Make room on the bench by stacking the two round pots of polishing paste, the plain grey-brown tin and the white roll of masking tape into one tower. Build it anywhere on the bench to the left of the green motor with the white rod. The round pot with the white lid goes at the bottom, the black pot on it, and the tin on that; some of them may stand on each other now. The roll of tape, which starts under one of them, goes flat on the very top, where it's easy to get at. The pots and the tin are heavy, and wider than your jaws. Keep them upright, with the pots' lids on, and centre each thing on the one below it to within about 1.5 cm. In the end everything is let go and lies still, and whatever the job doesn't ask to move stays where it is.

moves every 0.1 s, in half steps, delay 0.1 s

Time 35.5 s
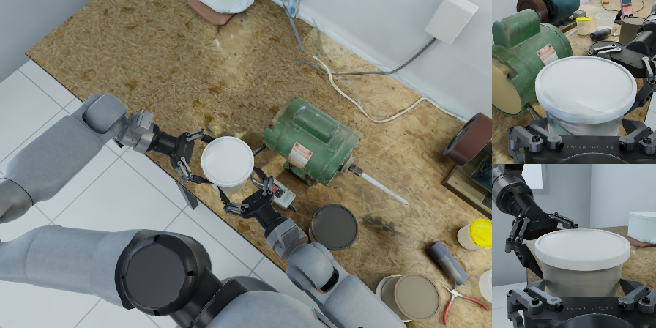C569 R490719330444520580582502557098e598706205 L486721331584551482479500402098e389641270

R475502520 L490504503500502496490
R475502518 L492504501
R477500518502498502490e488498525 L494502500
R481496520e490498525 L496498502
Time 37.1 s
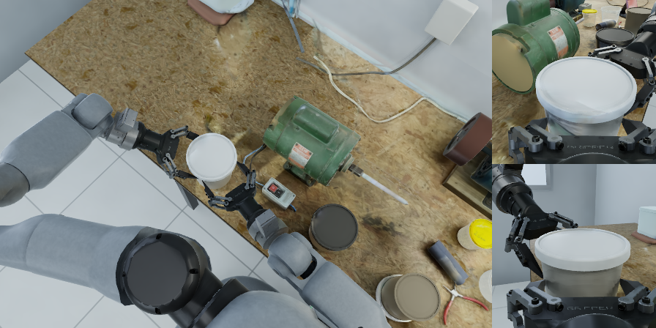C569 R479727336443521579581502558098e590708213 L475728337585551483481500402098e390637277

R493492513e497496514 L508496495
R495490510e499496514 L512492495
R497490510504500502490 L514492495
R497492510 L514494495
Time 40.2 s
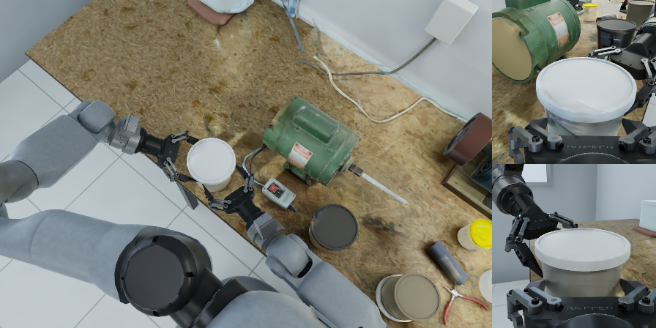C569 R478735337442520579581502558098e589708214 L475737338585550483480500402098e391641282

R500498506 L510502495
R502498506 L510502495
R502498506 L510502495e502516494
R500500506 L508504495e501518492
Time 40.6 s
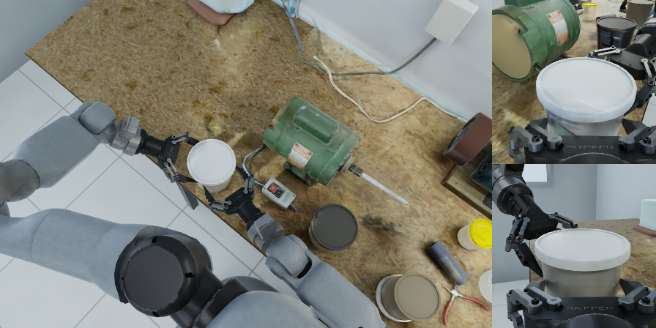C569 R479737337442520579581502558098e588708214 L475738338585550483480500402098e391641282

R500504504 L508506493
R500506504 L506508494
R500504502 L505506492
L505504492
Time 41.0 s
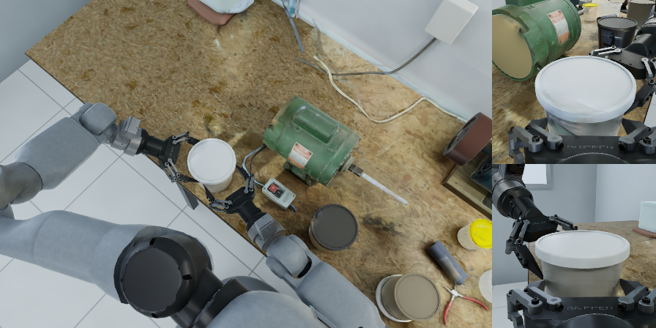C569 R479737337442519580581502558098e588708214 L475739338586549483480501402098e391644282

L505502492
L505502490
L505502490
L505502490
L505502490
L505502490
L505502490
L505502490
L505502490
L505502490
L505502490
R500502500500500500514 L502502496500502500514
R500500500500500500505 L500500500500502500505
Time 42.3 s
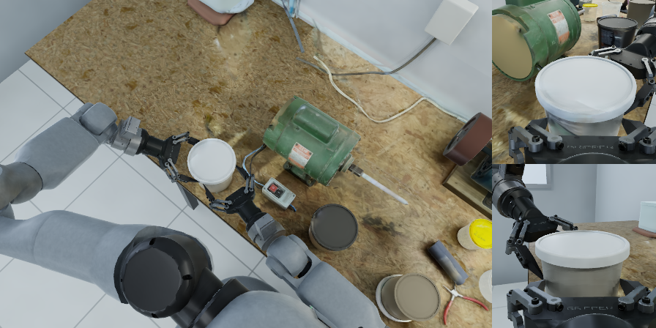C569 R479737337442518580581502558098e588708214 L475739338586549483480501402098e392644282

hold
hold
L498498504
R500498498 L498498504
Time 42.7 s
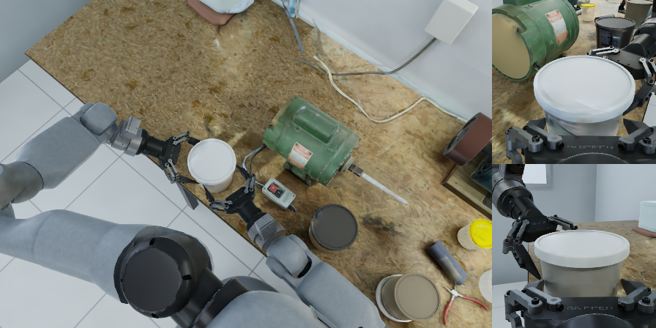C569 R479737337443519580581501558101e588708213 L475739337585549482479500402102e392644282

R507496489 L489492507
R515492481 L479486508e497506488
R518492475 L475484510e497504486
R516492475 L473486512
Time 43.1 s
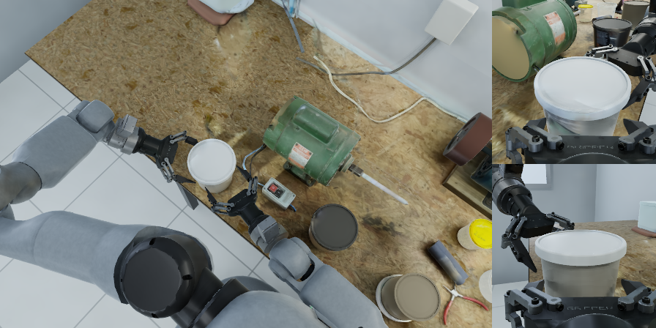C569 R481736335443519580581502558101e590708211 L472737337585549481478500402102e391644281

R514492475 L475484512
R516492475 L473484510
R514492477500498500500 L477486510
R508486479498492498500 L480486506
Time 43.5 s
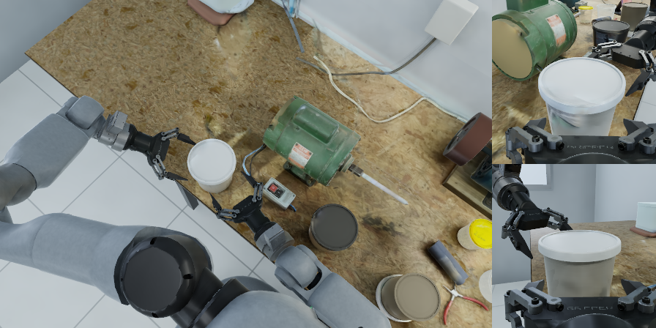C569 R484735330443519580581502558101e594707208 L468735338585549481478500402102e391643279

R504480478498488498500 L484486497500498502500
R509472481500488498500 L483484493e493476489
R509476483500490498500 L489482493e495474492
R509474485500488498500 L489484493502500502500
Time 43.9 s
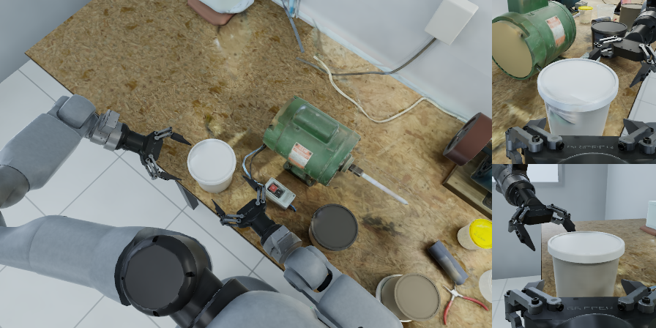C569 R485732326437521575577502564101e600705207 L464732337585550481479499402102e390641277

R507472483500486498500 L491482493
R509470485500486498500 L489482489502500502500
R507470483500486498500 L489482489
R507474485500486496500 L491482491500500502500e495480488
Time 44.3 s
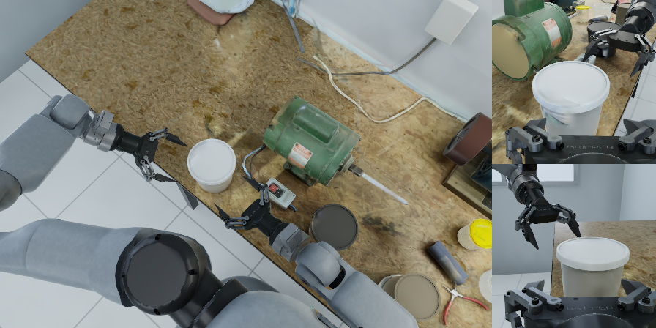C569 R486728322430523568570502571101e605701208 L462729335584551481478500402102e389638274

R507474485500486496500 L491484491e497480488
R507470485500486498500 L491484491502500502500
R507470483500486498500 L491482489
R507472485500484498500 L491482487500500502500
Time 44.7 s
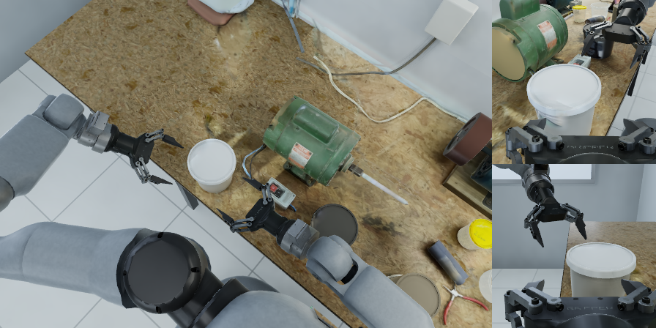C569 R486723318424525560562501578101e610697210 L459726332583552481478500403102e388635271

R505474488500486498500 L493484489
R507474489500488496500 L491484491502500502500
R505472484498486496500 L491484489
R507470483500484498500 L491482489502500502500
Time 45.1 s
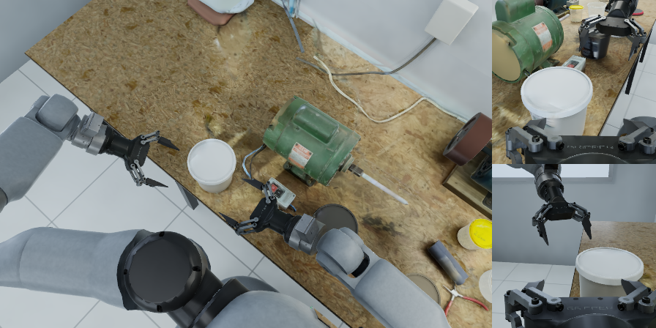C569 R487719315419527552554502584101e615692213 L458723329582553481477500403102e388634267

R507472485500484498500 L491484487
R507476487500486498500 L491484489500500502500
R505478492500490498500 L493488492
R504484494500492498500 L496490496
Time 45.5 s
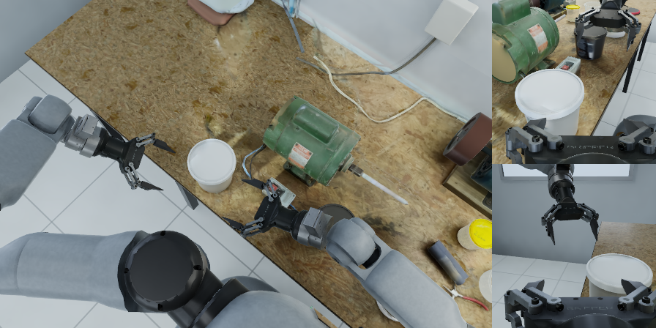C569 R488714311414529543545502589101e618688216 L456720327582554480477500403102e387632263

R502490496 L498494498
R502494500 L500496502
L502496504
L500498504e499506492
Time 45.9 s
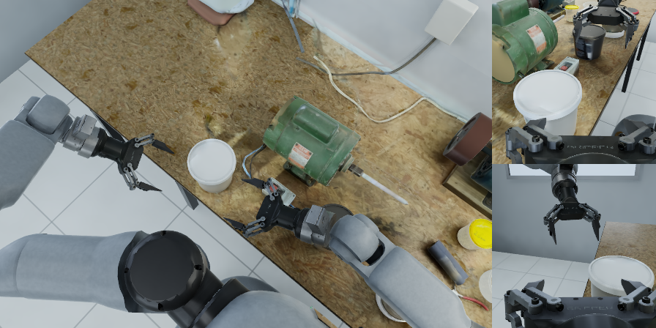C569 R488713311413529540543502590101e619687217 L455719326581555480476500403102e387632262

Le499506492
hold
hold
hold
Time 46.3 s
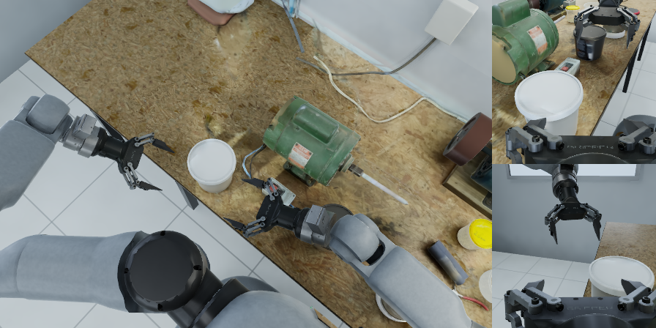C569 R488713311413529540542502591101e619686216 L455719326582554480477500403102e387632262

hold
R512502501e503500492
R544506503496504502500e514500471
R591512507494508506500e526496442
R637518503493510511500e537492413
R680524496493512511500e542484390
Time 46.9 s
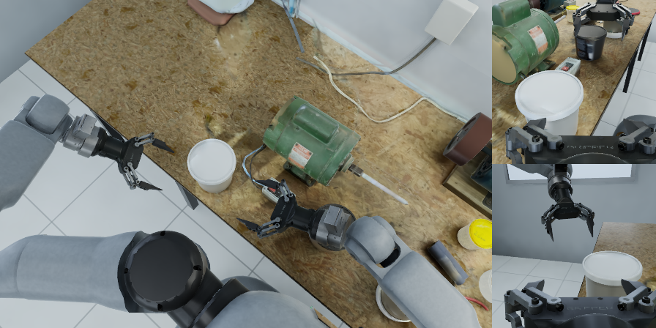C569 R499713310413527541544505590101e623685208 L455719326582555481477500403102e387632262

R715526479493514509500e542474370
R739522455494514504500e537460359
R749514426498514500500e530446351
R751506398500512494500e520434350
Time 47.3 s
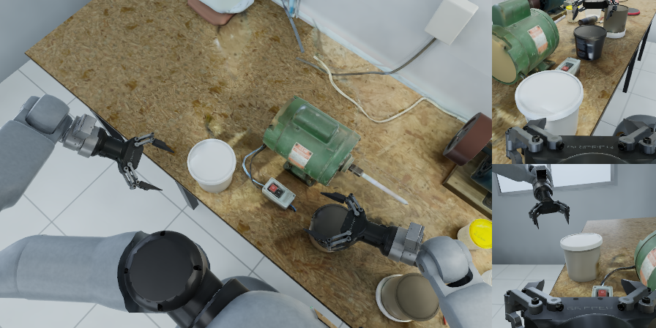C569 R542716302414523545549511587101e630679183 L455719326582555481477500403102e387632262

R739498373499510488500e511422357
R720486358501506484500e502414369
R691478353501502482500e493412386
R659474359498502480500e488416405
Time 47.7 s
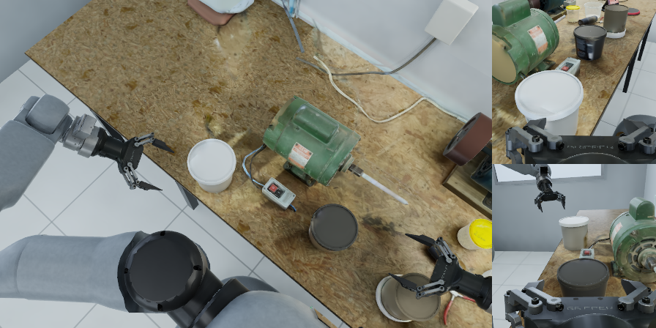C569 R587713275417529548552506585101e632664156 L455719326582555481477500403102e387632262

R625472376496500480500e486426423
R589476403497498484500e488442447
R552486442497500490500e492466471
R522498476e495486486
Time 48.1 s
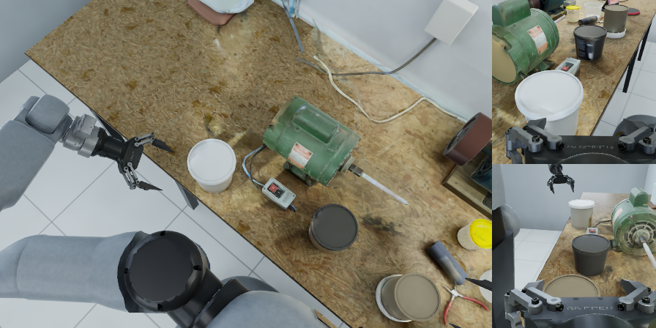C569 R609708253421539547551501586101e630650142 L455719326582555481477500403102e387632262

R504502494
hold
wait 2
L510500503e500498504
L543498513502504498500e502500522
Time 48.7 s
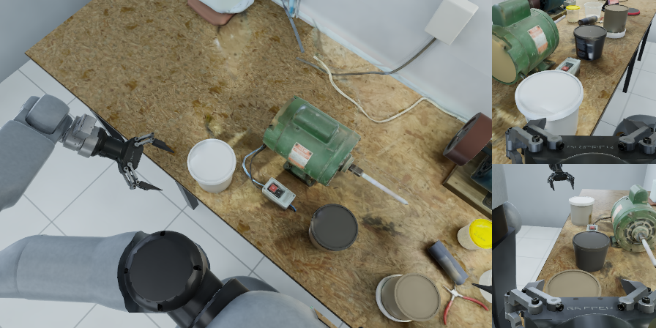C569 R611707251421541547552501586101e630649141 L455719327582555481477500403102e387632263

L588496521503510492500e504502552
L634494526505514486500e510502581
L668490519505516484500e518502601
L695484503503520482500e527502618
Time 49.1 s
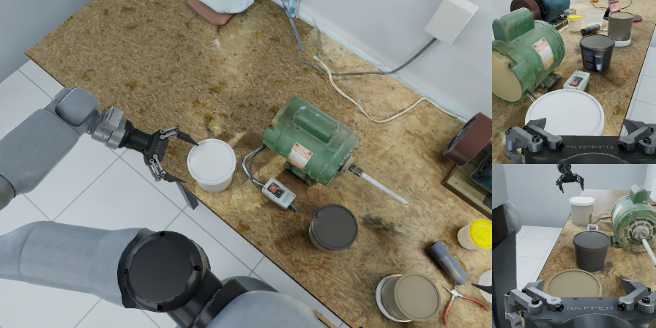C569 R611707251421541546551502586101e630649141 L475719332584550478472504404102e389633274

L713478481500522480500e542500631
L717476455498522480500e557496638
L713472427495522482500e571492637
L701472404491520485500e587488634
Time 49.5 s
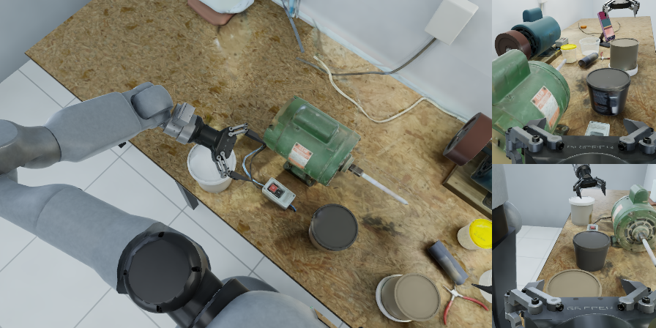C569 R611708251421541547552502586101e630649141 L518715329586539467461509408102e399632300

L681474383491520487500e598482627
L654482368489518493500e607480612
L628484362490516497500e612476600
L596492366492516501500e613472583
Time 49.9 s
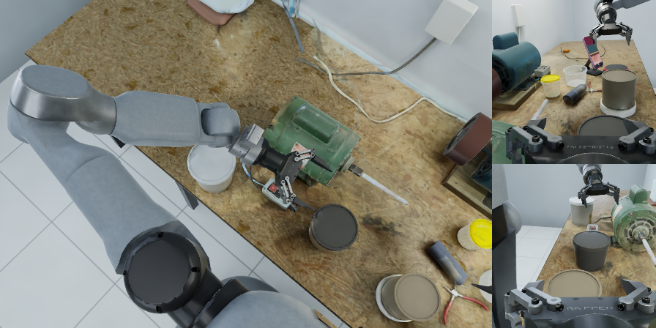C569 R611708251421541547552502586101e630649141 L553711307585530456452507413102e418629325

L570498374492514503500e607476566
L550502390492510505500e596478551
L533504409494508506500e581480536
L519504432496506504500e560484523
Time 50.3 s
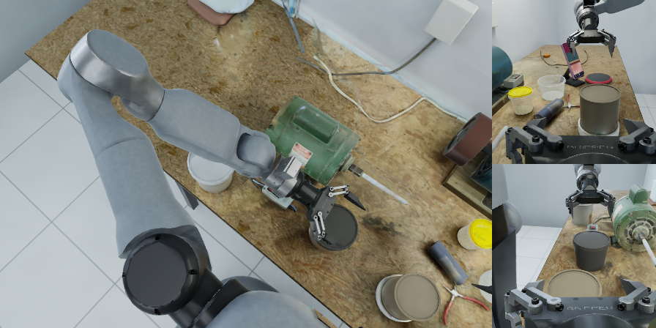C569 R611708251421541547552502586101e630649141 L567711285580530449446502416102e439624338

L509500457e535490513
L502500480e514496505
L501498492
L500496496
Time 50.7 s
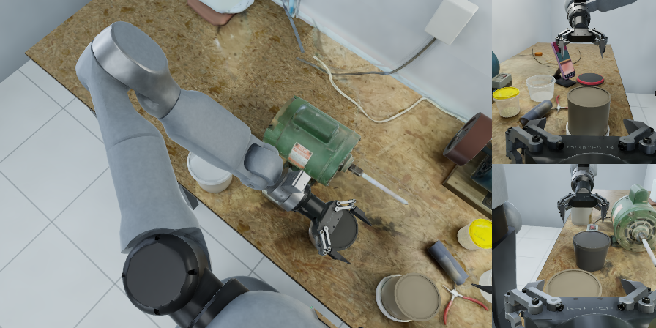C569 R611708251421541547552502586101e630649141 L569712279579531447444501417102e446622341

L500496496
L502498496
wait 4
R500508498502502502500 L505506492502498502500
R498516496502506502500 L513512483502496504500
R495522492502508504500 L514514475500496504500
R493518492502508504500 L514516477500494502500
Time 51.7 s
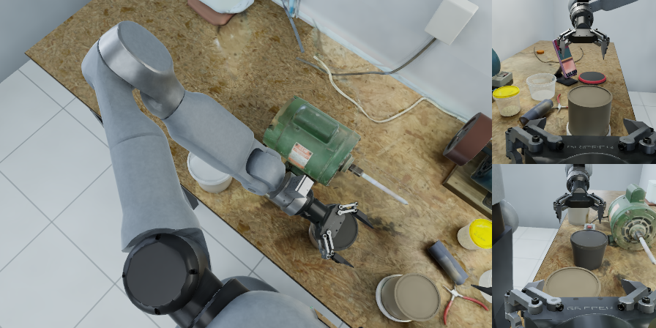C569 R611710251423539550554501584101e629648140 L571713277580532449446501416102e449623342

R491520493500506504500 L512516477500494502500
R491518493502506504500 L512516477500496504500
R494518494502508504500 L514516477500496504500
R493516492500506504500 L513514481500496502500
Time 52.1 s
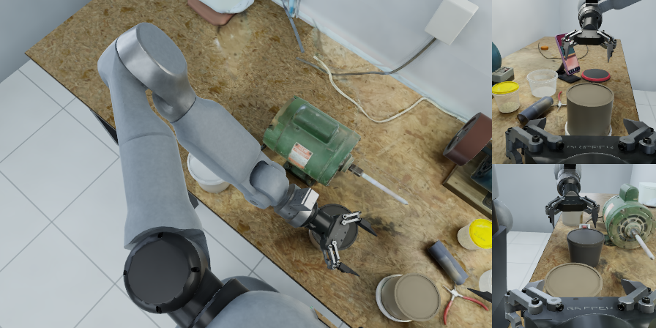C569 R610714250425537555559500581101e628647137 L574716273581534453450500414102e455625343

R492516495502504504500 L510514479500496502500e545500509
R494518496502506504500 L513516481502494502500e551498508
R496520494500508504500e500488496 L512516477502496502500
R496520494502508502500 L512516477500496504500
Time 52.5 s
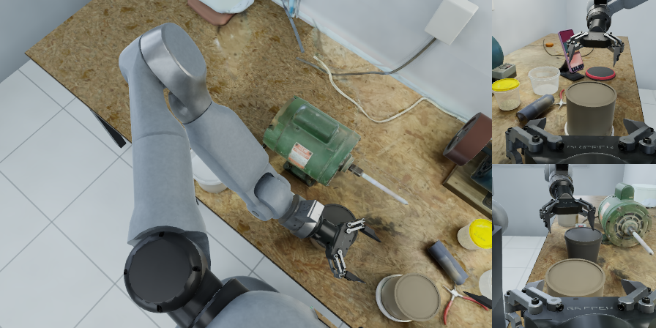C569 R609717249426534558562501578101e628646136 L577719269583535457453501412102e463626345

R496518494502506502500 L514516479500496504500
R492516495502506504500 L514516479500494502500e558504503
R494518494502508504500 L512518479500494502500e566500503
R496518494500506504500 L508514479500498504500
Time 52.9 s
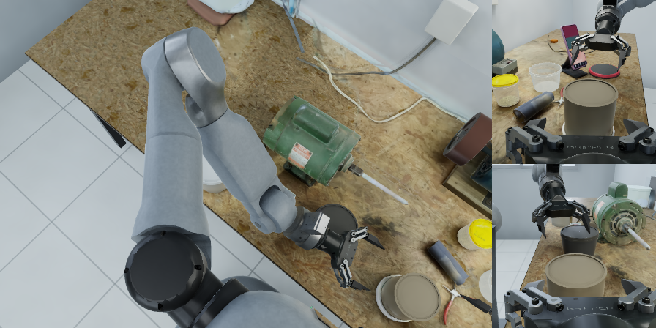C569 R609721248429532563566500575101e627644135 L581722266584537460457500410102e472629346

R494516494500506504500 L511514483502496502500
R494516498502506504500 L515516481502494502500
R492520495502506504500 L514518475e564506495
R494520498502508504500 L516514479500496502500e572498492
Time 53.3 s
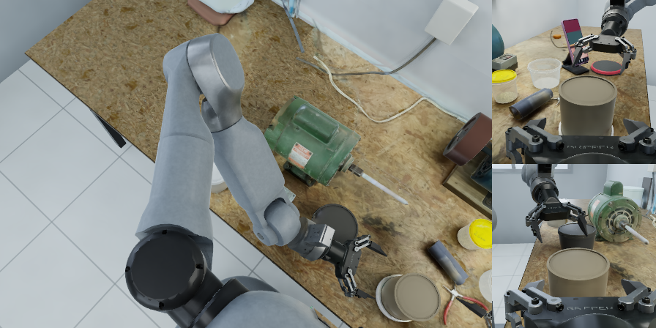C569 R608724247431530566570501572101e627644135 L583725262585538463460500408102e481631345

R492520497502508504500 L515518485502494504500
R492518497502506504500 L515518485502494504500
R492518497500506504500 L517518481e559508487
R494516500500506502500 L515516483500496502500e565500485
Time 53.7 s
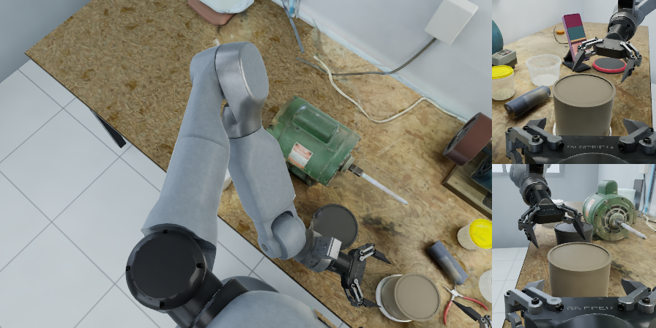C569 R607728247434528570573501568101e626645134 L587728258585540467464500407102e492633344

R492514503502504502500 L513516489
R490512505502504502500 L513514491502496502500
R492510503 L514510495e539500487
R489506507 L513508493e543492485
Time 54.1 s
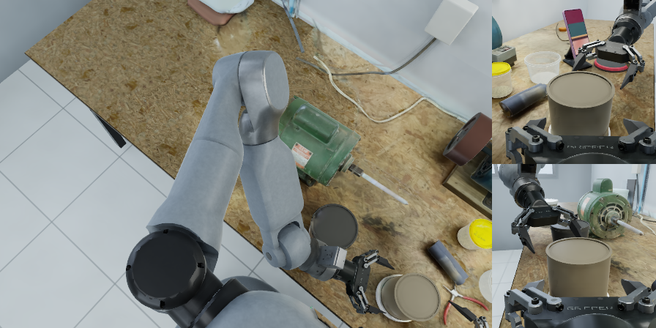C569 R607731247437527573576501565101e626646134 L590731255586541469467500406102e502634341

R485504513e494520498 L514510499
R483502515e494520498 L514510501
R487500513 L514508501
R489500513 L514506499
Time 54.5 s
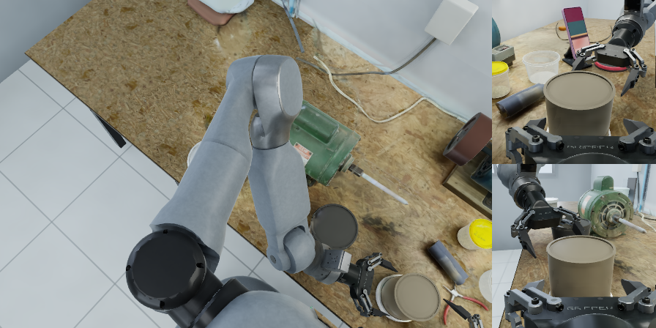C569 R604733249437527573576501565101e625648134 L592732254586541470467500406102e507633339

R489500513 L512508499e521498490
R489498511 L510506497e521498490
R491498511 L510506499
R491500511 L510506503
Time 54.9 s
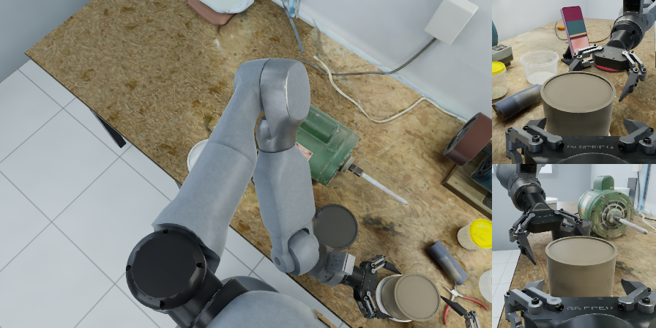C569 R603733250437527573576501565101e625649134 L594733253586541469466500406102e511634338

R491500511 L510506501
R491498511 L510506499
R491498511e494516498 L510506497
R491498513e492518499 L510506497
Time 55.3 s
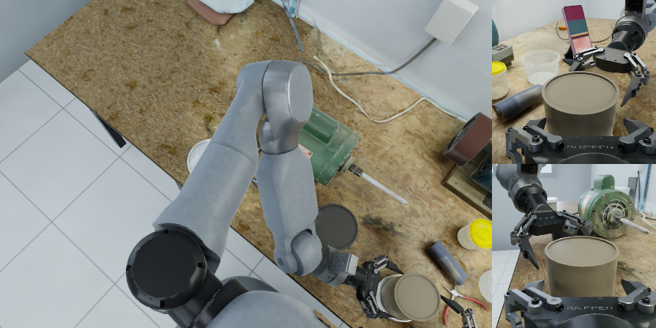C569 R602734252437527573576501565101e625651135 L596734253586541470467500406102e512634337

R491500511 L510506495
R491500509 L510504495
R491500509 L508504493
R493498509 L506504494
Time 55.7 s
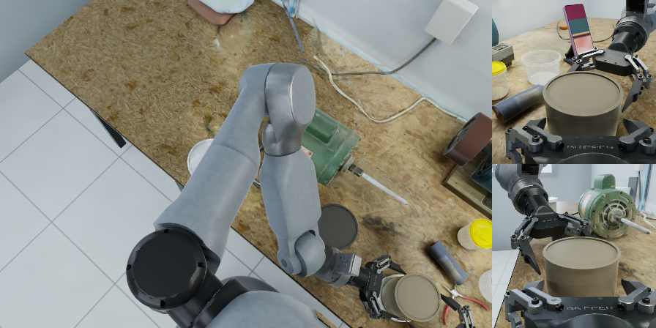C569 R601734253437527573576501565101e624653135 L598735253586541470467500405102e513635337

R494496506 L502502496
R496496504 L500502496
R498496504 L500502496
R498498502 L498502496
L498500496
L498500496
L498500496
L500500496
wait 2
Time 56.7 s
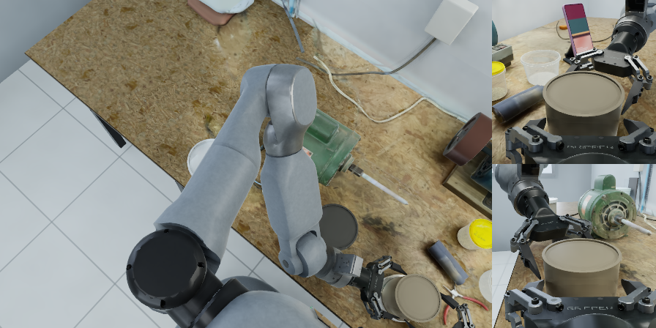C569 R600734254437526573576501565101e624653135 L598735253586541470467501406102e513636336

hold
R500500502500500500460 L500500498500500500460
R498500502500500500460 L502500498500500500460
R498498504500500500460 L502500494500502500460
R498498504500500502460 L504500494500502500460
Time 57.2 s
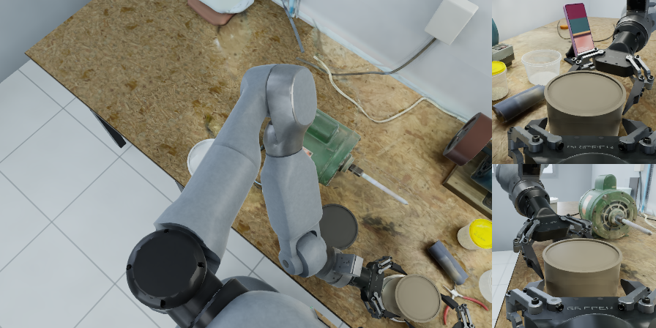C569 R600734254437526573576501565099e624653135 L599736253586542471467501405099e513635336

R498488504500500502460 L504488494500502500460
R496476504 L504476494
R496466506 L502466494
R497460508 L504460496
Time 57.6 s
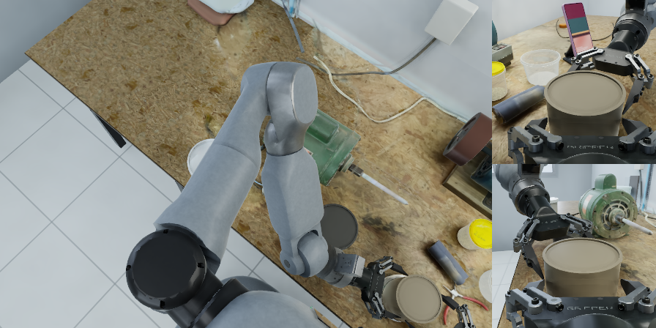C569 R600733253436527572576503565099e624652134 L598734253585543470467501406099e513633337

R499458508 L506460496
R499458508 L506460496
R497470508 L504472496
R497482508 L504484496
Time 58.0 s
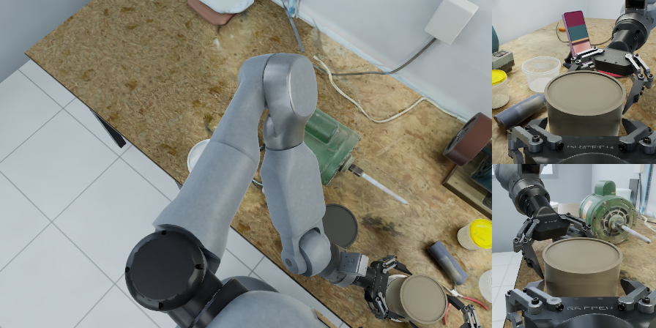C569 R600727253436527572576503565099e625648133 L598729253585543470467501406099e512629337

R497488508 L504490496
R497488508 L504490498
R497488508 L504490498
R497488508 L504490496
R497490508 L504490496
R497490508 L504490496
R497490508 L504490496
R499490508 L504490496
R499490508 L504490496
R497490508 L506490496
R497490508 L504490496
R493480513 L500480500
R489470517 L496470504
R487466519 L494466506
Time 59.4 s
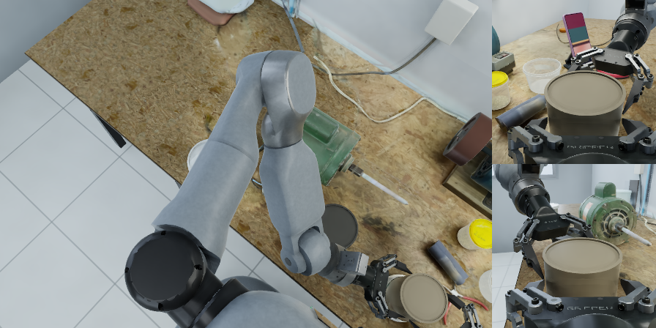C569 R599726254436527572576503565099e625647133 L598727253585543470467501406099e511628338

R483468519 L491470509
R480470522 L489472511
R480470524 L487472511
R480470524 L487472513
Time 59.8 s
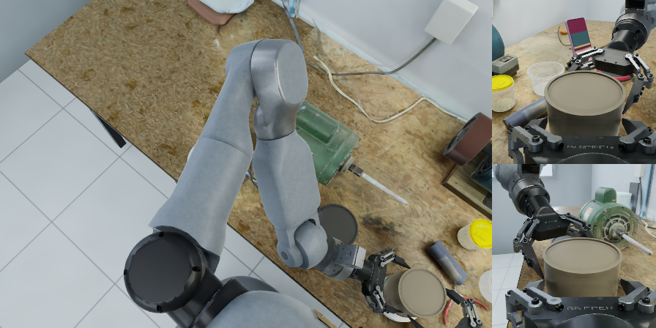C569 R597722257437527572576503565099e625645133 L595723256585543470467501406099e507623339

R480470524 L487472513
R480472524 L489474511
R480474524 L487476511
R478474526 L485476513
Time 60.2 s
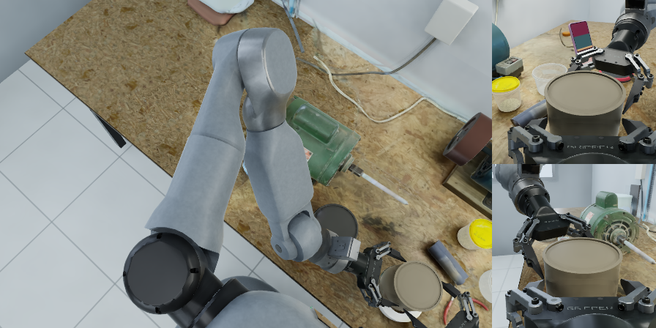C569 R593718260437527572576503565099e625644133 L592719259585543470467501406099e501618341

R478474526 L485476513
R478474526 L485476513
R478474526 L485476513e455490510
R476474526 L485476513e451490510
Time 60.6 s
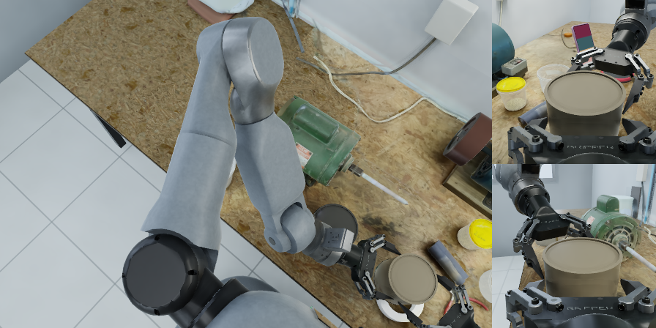C569 R590715263437527572576503565099e625645133 L588716263585543470467501406099e495615342

R478474526 L485476513
R480476524 L487476511
R478478524 L487478513
R476478526 L483480513
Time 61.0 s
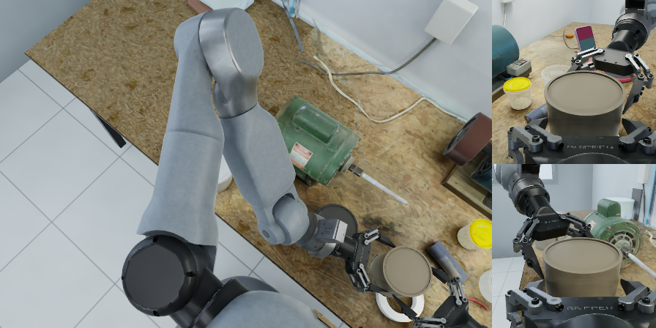C569 R586713267437527572576503565099e625646134 L585714267585543470467501406099e487612343

R476478526 L483480513
R476478526 L483480513
R476478526 L483480515
R476478526 L483480515e452490500
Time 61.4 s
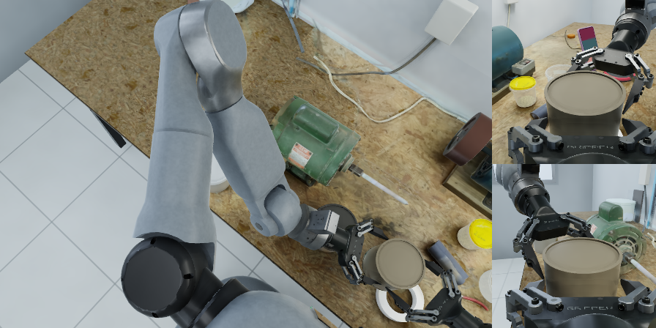C569 R582711271437527572576503565099e626649135 L581712270585543470467501406099e480609343

R476478526 L483478513e450492498
R478480524 L485480511
R478482524 L485484511
R476484526 L483484513
